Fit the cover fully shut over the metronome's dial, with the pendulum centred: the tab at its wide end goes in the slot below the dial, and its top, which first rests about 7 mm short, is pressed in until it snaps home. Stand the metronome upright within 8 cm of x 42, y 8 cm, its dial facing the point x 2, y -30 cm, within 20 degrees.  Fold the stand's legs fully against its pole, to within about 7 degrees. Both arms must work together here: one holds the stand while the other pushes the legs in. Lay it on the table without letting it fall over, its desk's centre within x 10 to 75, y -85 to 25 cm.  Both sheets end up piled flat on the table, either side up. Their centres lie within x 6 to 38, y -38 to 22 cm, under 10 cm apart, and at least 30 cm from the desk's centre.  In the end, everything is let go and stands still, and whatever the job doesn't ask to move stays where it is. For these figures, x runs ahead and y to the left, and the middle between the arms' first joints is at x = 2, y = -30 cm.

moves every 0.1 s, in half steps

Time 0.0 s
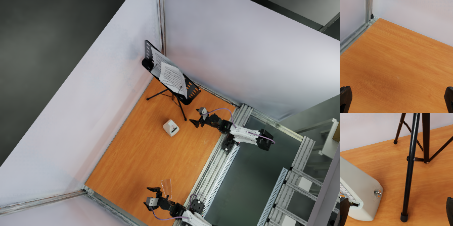C576 R539890349418537544554523581093 L457890213413538531522476594093

L512508499491510493483
L522516500481520488483
L532520501472530483489
L534514500468534483500
L534508502468538481500
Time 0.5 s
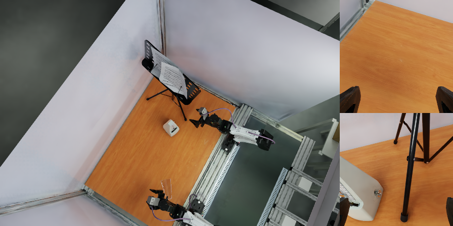C576 R539890349418537544554523581093 L462896212421551534530485594076

L537504506468542483500
L539506506468542481500
L541510506466544481500
L543510504466544481500
L540512502466542479500
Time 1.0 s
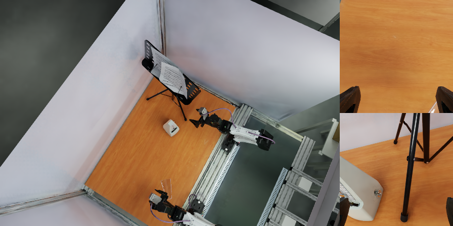C576 R539890349418537544554523581093 L468899212437567538550497587076

L542518502465542477500
L542518502467542477500
L544516499468542479500
L544514499468542479500
L544512499468542479500
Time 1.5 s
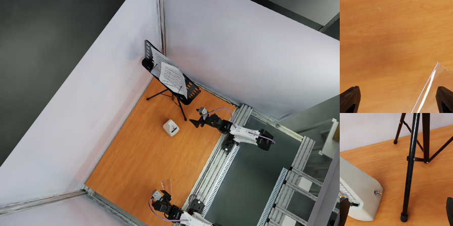C576 R539890349418537544554523581093 L475904211456583534567505574076

L542512500468542479500
L544514499467542477500
L546514499467542477500
L544514497468542479500
L544514493466540479500
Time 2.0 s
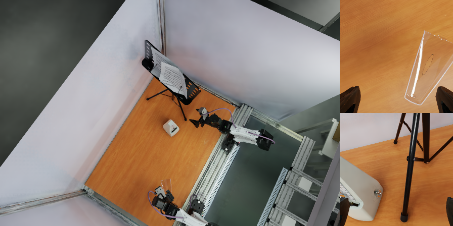C576 R539890349418537544554523581093 L482908211476593526583506555076

L543514491466540479500
L541512490464540480500
L529506491474530485500
L527502489474526487500
L525502489477524488500
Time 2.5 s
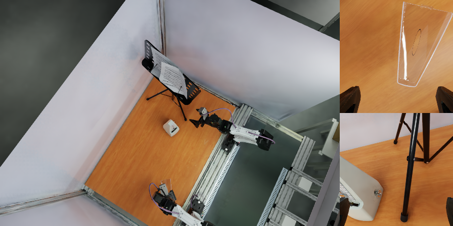C576 R539890349418537544554523581093 L488912210490599513593504537076

L525502493477526488500
L517498494483520490500
L515496492485516490500
L515496492485516492500
L517498494483518490500
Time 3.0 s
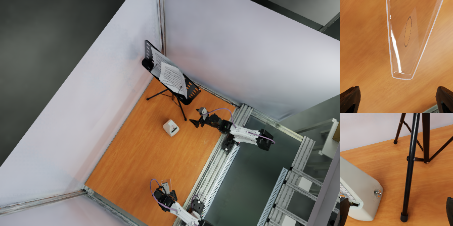C576 R539890349418537544554523581093 L491914210497600505596502527076

L522500496483520490500
L517496494485516490500
L512492495489512493500
L506488495494508497500
L504488496496506496500
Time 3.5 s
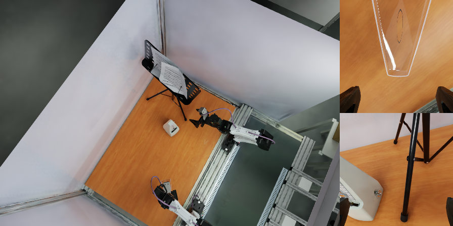C576 R539890349418537544554523581093 L493915210500600499598500521076

L504488498496506496500
L504488498496506496500
L504490498
L504496498
L504500498
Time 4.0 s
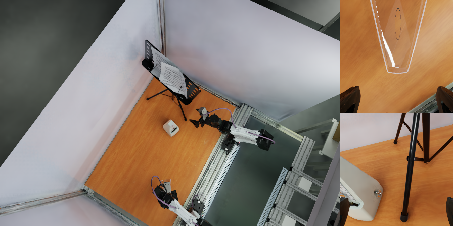C576 R539890349418537544554523581093 L493914209502600498598499519076

hold
hold
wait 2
L498530504
L497554506
L498560504
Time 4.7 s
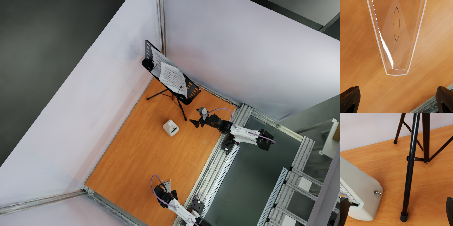C576 R539890349418537544554523581093 L493917210503600496598498518076

L500566502
L496558504
L494556505
L496552504
L496538502
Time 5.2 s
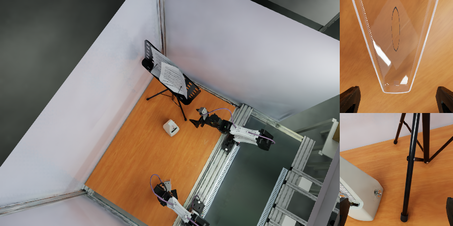C576 R539890349418537544554523581093 L493926210504600496598497518076

L498532502
L500530500
L504532498
L506534495
L506534495
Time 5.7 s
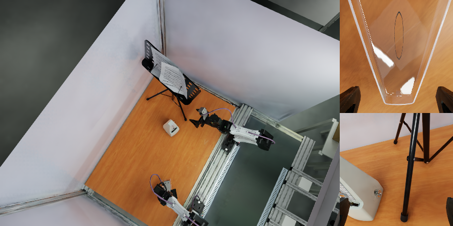C576 R539890349418537544554523581093 L493929210503600497598498518076

L506532495
L506526495
L504520498
L506514495
L506514495
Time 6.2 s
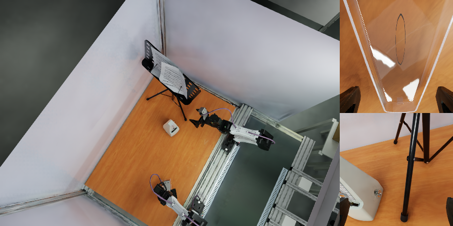C576 R539890349418537544554523581093 L492931211502600497598498518076

L507514493
L507514493
L508512495
L504506498
hold
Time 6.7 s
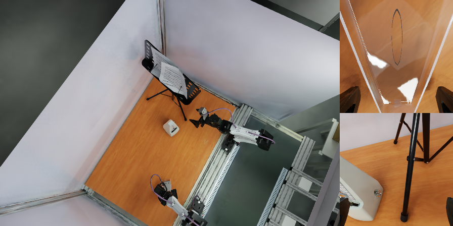C576 R539890349418537544554523581093 L493933210502600497598498518076

hold
hold
hold
L502500498500500500495
L502500500500500500495
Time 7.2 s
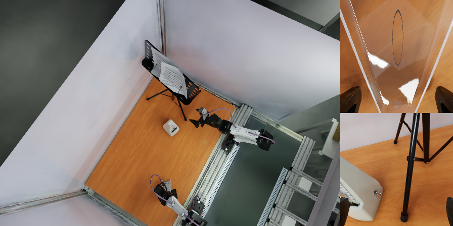C576 R539890349418537544554523581093 L493933210502600497598498518072

L502500500500500500492
L500498500500500500492
L498498500500502500492
L498498500500502500492
L498498500500502500492
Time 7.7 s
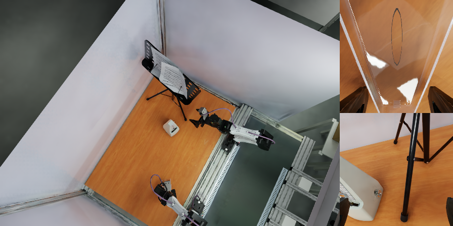C576 R539890349418537544554523581093 L493933210502600497598498519058

L500498500500500500492
L498498500500500500492
L498498500500500500492
L498498502500500502492
L498498502500500502495
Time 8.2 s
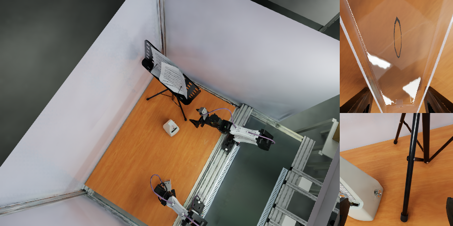C576 R539890349418537544554523581093 L493933210502600497598498519051

L498498502500500502495
R492490485513494505500 L498470502502500500506
R483480472527488509500 L500442502
R478468460540482516500 L504418516508498495500
R474450462548482521500 L509404527515496490500
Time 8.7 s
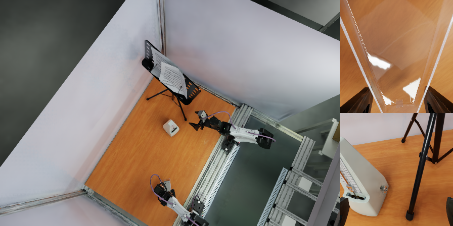C576 R536892343414533540547517587093 L492926211501600498598499519051

R475436468553486527500 L528410539524492479500
R473428471555486528500 L547420549531490469500
R480440482543492524500 L546444539527490471500
R480444484543492524500 L547440547531490469500
R480444480543492524500 L546434556535488466500
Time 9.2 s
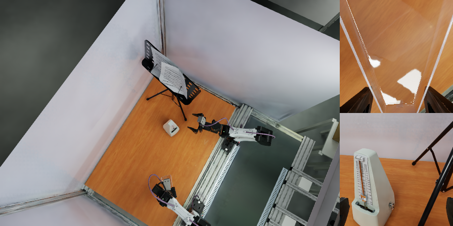C576 R532886336408514536536499593093 L496915218513598512596485521051

R484454482536492520500 L535440549531490473500
R483448476538490520500 L536434555533488470500
R485442471543490524500 L542430558537486468500
R487450473534490521500 L537438550531488473500
R485454467538488520500 L538432556535488470500
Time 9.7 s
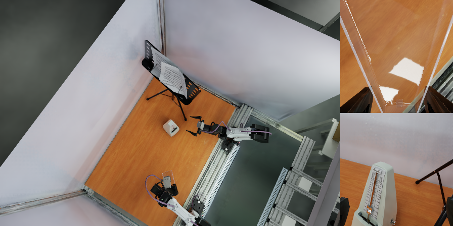C576 R528881331404500529528482594093 L501906226525593528592468524051

R484446465540486522500 L542424560537488468500
R487454469534488519500 L536432553533490472500
R488452461536484520500 L538424560537490470500
R488448459540484522500 L543420562541488468500
R490458465534486519500 L536428555535490472500
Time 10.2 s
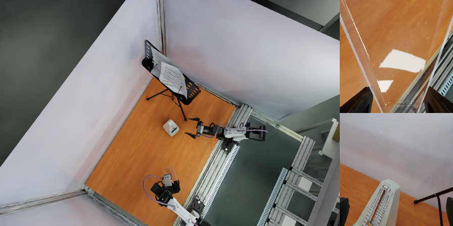C576 R525877325403489520522465591093 L505898234535583543584452523051

R488456459536484518500 L536420559539490472500
R487448455540482520500 L537412565541488470500
R490454461534486519500 L532422555538490474500
R485450455536484520500 L532414561541490472500
R483440452540482522500 L531408567545488471500
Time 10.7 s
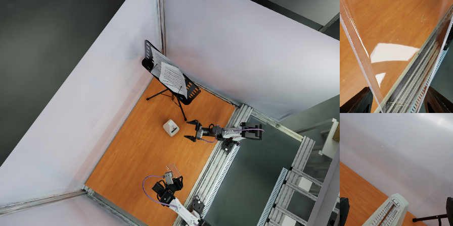C576 R523874318402482507515449585093 L511890241543570557575437521051

R484444461534486521500 L524418560540490476500
R484438457537484522500 L527412564543490473500
R483440454539482522500 L529408563545490469500
R486448459532484519500 L526422554539492474500
R485448455536484520500 L532420555541492472500
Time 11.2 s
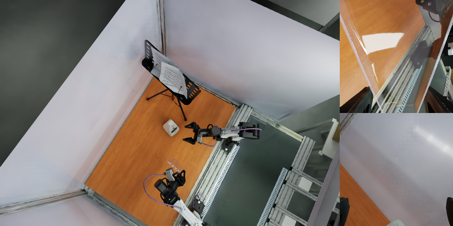C576 R520868311404475492511434575093 L515879251546553571565425514051

R485448453539482522500 L532416559545492469500
R484454461532486519500 L527428549539494474500
R486454459534484521500 L526414554543494473500
R487454457539482522500 L524404558545494471500
R488460463532484519500 L523418546540496476500
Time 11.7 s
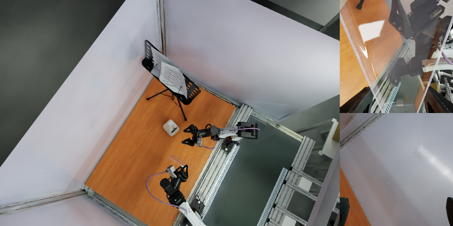C576 R518864304407471477509422562093 L520872260546533582551414506051

R488460463534484521500 L515430531533500485500
R488460461539482522500 L504444516523502494500
R486460459543480526500 L503458508518504500500
R488462459545478529500 L508470501514506501500
R490466463547478529500 L510476499512508503500
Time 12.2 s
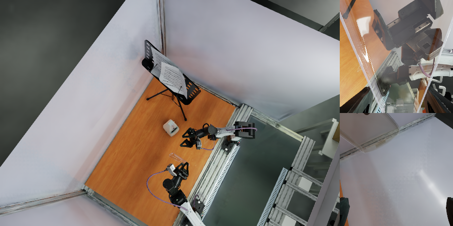C576 R516860296415469458511411544093 L520866263546524586546411501051

R492468467547478531500 L508480497512508503500
R495468472548478533500 L508486497508506503500
R495472474546476533500 L504492498504502504500
R498480478546476533500
R498482480544476534500
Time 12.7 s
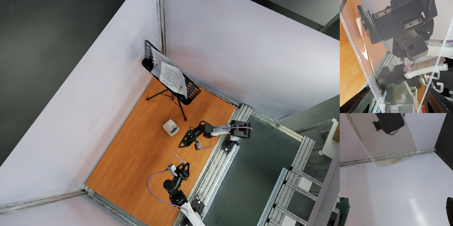C576 R514857291427470438521405522093 L521863263548520585547412495051

R500484482544476534500 L498506500
R500486484544476534500 L498506500
R501488486544478534500 L498506500
R501492486544478534500 L498506500
R499494486544478532500 L498506500
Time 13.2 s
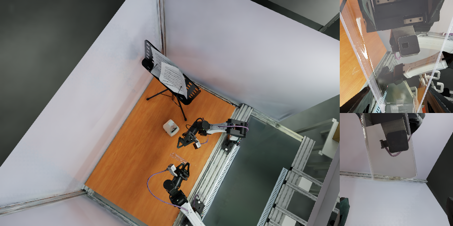C576 R515855287444475421538408502093 L521863263548520585547412495051

R497496488544478532500 L498506500
R495500494530484521500 L498506500
R492506501517492510500 L498506500
R490510505508498499500 L498504502
R489506507 L498504502
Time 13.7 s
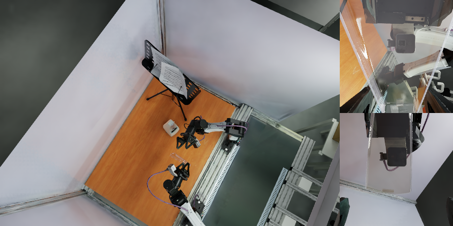C576 R516855285455481413550414492093 L521863263548521585547412495051

R487502509
R487498511
R489496509
R491496507
R494498503
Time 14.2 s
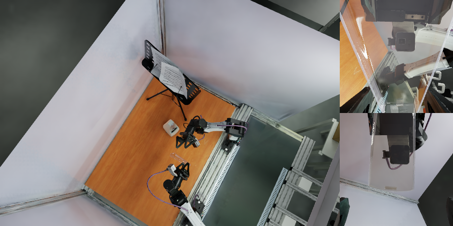C576 R514855286454483413548413491093 L521864263547521586548412496051

R496498502
hold
hold
hold
R482498480494496497500
R468500463491490495500
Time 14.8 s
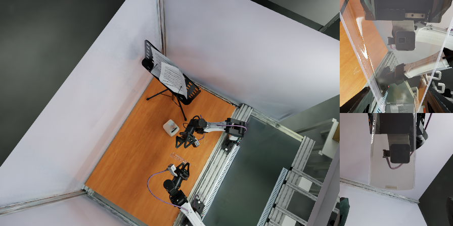C576 R513855286454483413548413492093 L521864263547521586548412496051

R465500457491490493500
R471500453491490491500
R480494458493494495500
R480492462493498495500
R480500466495498492500
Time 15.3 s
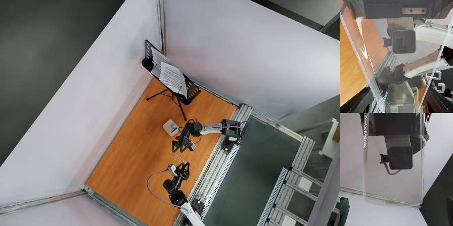C576 R508854279458481411547412497093 L521864263547521586548412496051

R483504472495500492500
R484504478497500494500
R486504477
R485502475
R487502475
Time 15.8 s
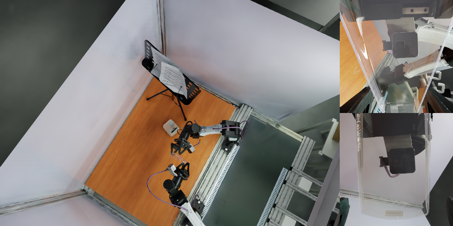C576 R506854275458481411545411498093 L521864263547521586547412496051

R490502477
R492504485
R495506488
R497504490
R497504490
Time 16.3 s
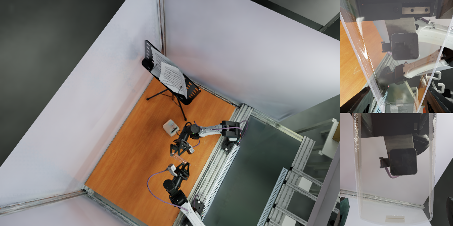C576 R505854274457481412544410498093 L521864263547521586547412496051

R499504490
R499504490
R499502494
hold
hold
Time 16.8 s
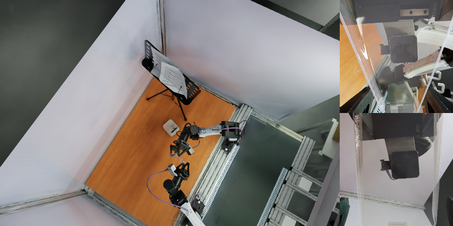C576 R505854273458481411544410498093 L521864263547521586547412496051

hold
R500500500500500502495
R500500500500500502495
R500498500500500502493
R502496500500500502493
R502496500500500502493
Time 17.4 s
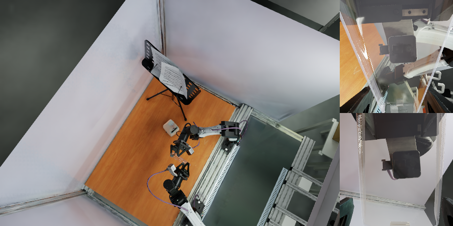C576 R505855273458481411544410498083 L521864263547521586547412496051

R502496500500500502493
R502496500500500502493
R502496500500500502493
R502498500500500500493
R502498500500500500493
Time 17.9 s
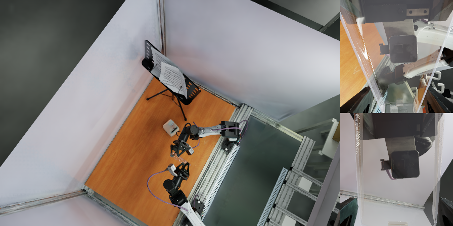C576 R505854273458481411544410498076 L521864263547521585547412496051

R502498500500500500495
R502498500500500500506
hold
hold
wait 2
L500498500502502500540
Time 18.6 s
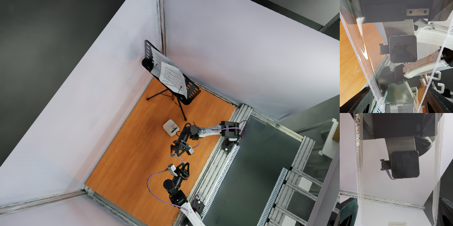C576 R505854273458481411544410498075 L521864263547521585547412496057

L500498500502502500540
L500498500502502500528
hold
hold
hold
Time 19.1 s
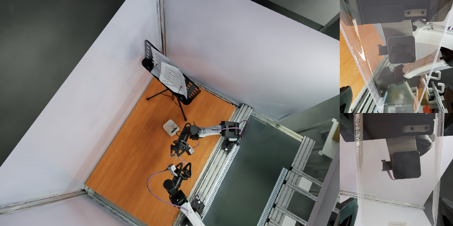C576 R505854273458481411544410498075 L521863264548521585547412495092

hold
hold
R510502517 L487496475
R518506534 L473490451
R525508546493502495500 L470490443
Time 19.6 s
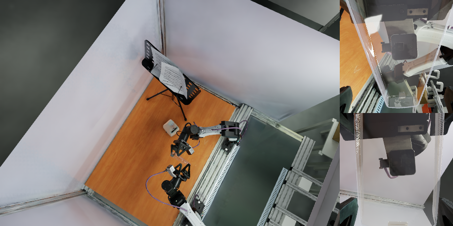C576 R505855275457480412544410498076 L518865261547521586546411496092

R530510553489504491500 L478482444
R531508547480506482500 L502474464
R530500539473510477500 L512474477502506502500
R526496538467514473500 L512478485
R520490540463518470500 L507478489
